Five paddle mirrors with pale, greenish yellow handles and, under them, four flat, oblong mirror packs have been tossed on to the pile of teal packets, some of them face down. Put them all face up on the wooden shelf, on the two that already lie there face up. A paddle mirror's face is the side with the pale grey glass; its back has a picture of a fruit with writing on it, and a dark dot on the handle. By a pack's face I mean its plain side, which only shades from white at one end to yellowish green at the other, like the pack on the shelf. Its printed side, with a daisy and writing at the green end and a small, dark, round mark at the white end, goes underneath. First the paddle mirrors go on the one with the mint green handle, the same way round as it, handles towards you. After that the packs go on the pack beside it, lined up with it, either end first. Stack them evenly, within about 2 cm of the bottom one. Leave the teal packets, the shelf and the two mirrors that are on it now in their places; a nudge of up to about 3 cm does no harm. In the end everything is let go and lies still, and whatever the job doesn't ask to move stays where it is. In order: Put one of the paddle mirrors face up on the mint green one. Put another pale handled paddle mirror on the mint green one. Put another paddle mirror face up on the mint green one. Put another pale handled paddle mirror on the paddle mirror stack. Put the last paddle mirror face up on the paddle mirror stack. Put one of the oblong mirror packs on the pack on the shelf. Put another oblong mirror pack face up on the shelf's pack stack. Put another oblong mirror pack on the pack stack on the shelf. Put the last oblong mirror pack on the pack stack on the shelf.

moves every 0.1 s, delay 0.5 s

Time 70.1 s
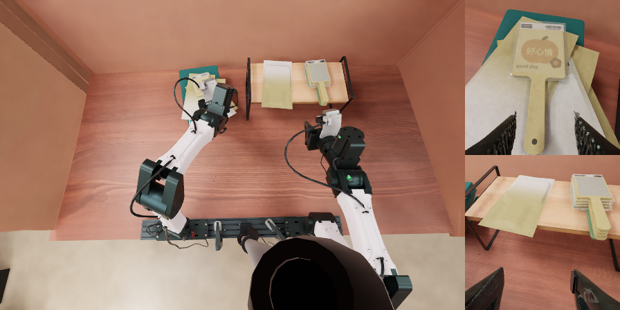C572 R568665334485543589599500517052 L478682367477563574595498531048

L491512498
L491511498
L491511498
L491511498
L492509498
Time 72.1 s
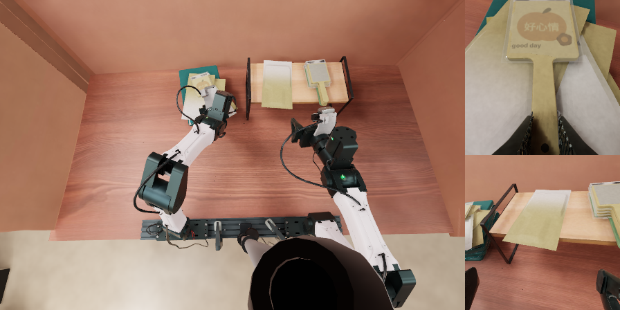C572 R558662337475534590596518520091 L476693367477565572595500530022

R439495516472486556500 L512423477519499486490
R443487516473485551500 L521438477525499480490
R456482513479487540500 L528459472527500469490
R466484510483489531500 L530478466524503462490
R480488506489493520500 L533484463521507451490
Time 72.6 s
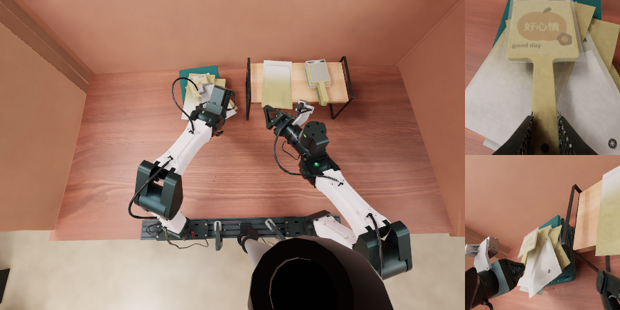C572 R531661344447516583559578523091 L474683360475571566595506529022

R488488505494495512500 L537483461519512442490
R493488505499497507500 L540482460512517436490
R495487505501498504500 L543484460506523433490
R495489506502498503500 L541486463498527436490
R496489505502498502500 L538488465493529441490
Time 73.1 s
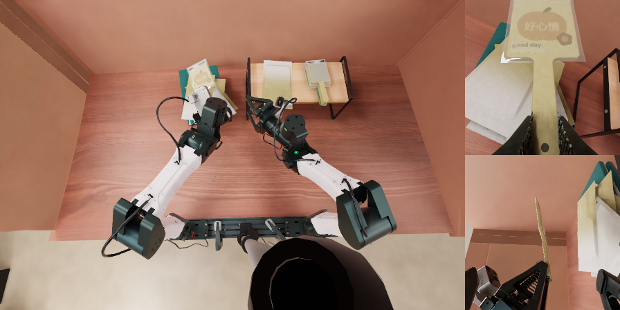C572 R514661349430506571509600501091 L481666352496549587591465524022

R497492504 L529489472491526453490
R499495502 L524488476491522464490
R500498502 L516491484492515477490
L511492489495510487490
L506493494498506493490
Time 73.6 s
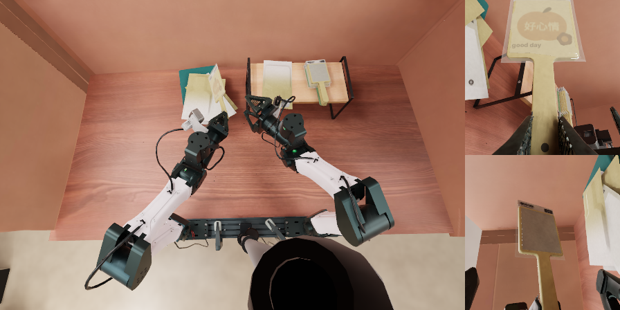C572 R512660349428504569502600497091 L494662339540516590540408498022

L504492496500503496490
L502492497501502497490
L502493498501502498490
L502493498
L501493498
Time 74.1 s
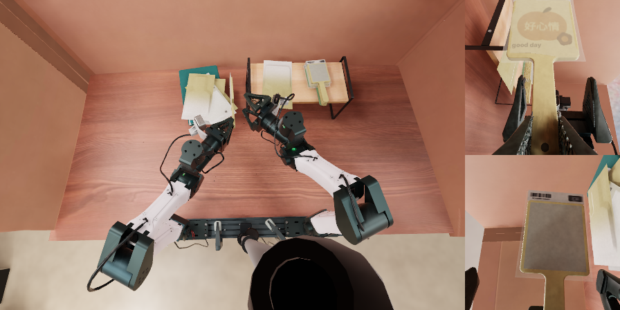C572 R511658349427502568501600498091 L500660333560505580504400503022

L500494499
L500494500
L499494500
L499494500
L499494500
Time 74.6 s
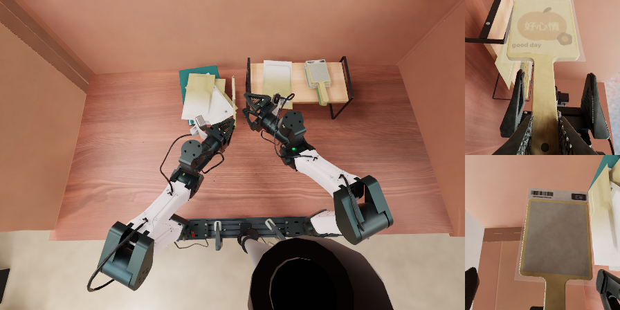C572 R511658349427502568501600498091 L501660333562504578502400504022

L500495500
L500497501
L500498501
L500498501
L500498501
L500498501
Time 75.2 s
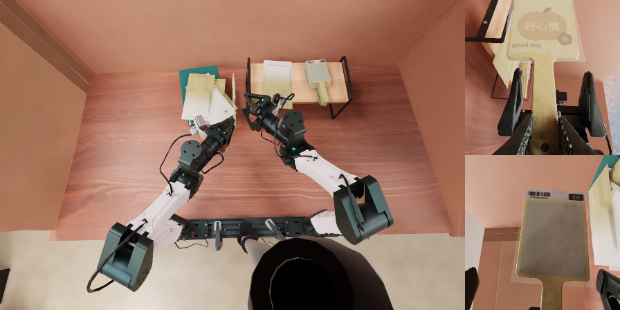C572 R511658349427502568501600498091 L501659332563503578501400503022

L500498501
L500498501
L500498501
L500498501
L500498501
R496503508499501501500 L500498501
R492505517497502502500 L501498500
R486509526495503502500
R482511530494503503500
R482508521495503502500
R485507511496502501500
R491503503498502501500
R495504501
R498506501498502500500
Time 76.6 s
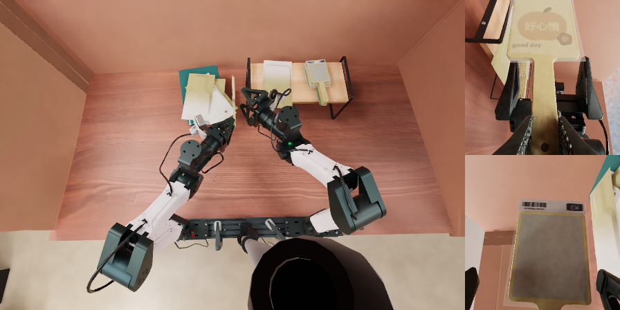C572 R508659356428502569499600497091 L501659332563503578501400503022

R498505501
R498505501
R498505500
R499504500
hold
